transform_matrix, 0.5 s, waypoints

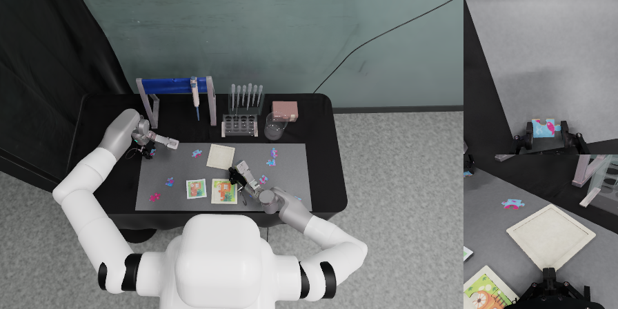R 420 -19 13, 65 59 -47, 67 -74 0, 0. L 491 347 16, 0 0 -100, -99 13 0, 39. Camera 19 -30 1186, 38 1 -93, 4 -100 1
right matrix: 0.350 0.672 0.652 0.420 0.314 -0.740 0.595 -0.019 0.882 -0.004 -0.471 0.013; gripper: 0.000
left matrix: -0.130 -0.992 0.000 0.491 -0.992 0.130 0.004 0.347 -0.004 0.001 -1.000 0.016; gripper: 0.039

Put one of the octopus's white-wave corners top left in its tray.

right matrix: 0.351 0.673 0.651 0.420 0.316 -0.740 0.595 -0.019 0.882 -0.003 -0.472 0.011
left matrix: -0.512 -0.859 0.003 0.496 -0.859 0.512 0.004 0.261 -0.005 0.000 -1.000 0.032; gripper: 0.032
